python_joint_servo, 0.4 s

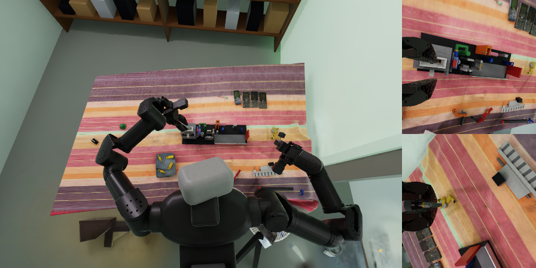R joints 49 -59 -41 -125 59 -36 57, 332 -455 164, 44 -11 -89, 51 85 14, 8. L joints -62 39 -60 -101 11 60 -79, 447 81 217, -18 -48 -86, -98 -2 21, 29. Camera 66 0 1286, 30 0 -96, -5 -100 -2
right.servo_j([0.851, -1.027, -0.707, -2.183, 1.022, -0.626, 0.989])
right.gripper.move(0.008)
left.servo_j([-1.081, 0.678, -1.050, -1.762, 0.186, 1.041, -1.387])
left.gripper.move(0.029)

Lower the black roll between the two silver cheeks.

right.servo_j([0.831, -1.037, -0.671, -2.212, 1.003, -0.606, 0.980])
right.gripper.move(0.000)
left.servo_j([-1.063, 0.730, -1.010, -1.770, 0.225, 1.012, -1.416])
left.gripper.move(0.030)
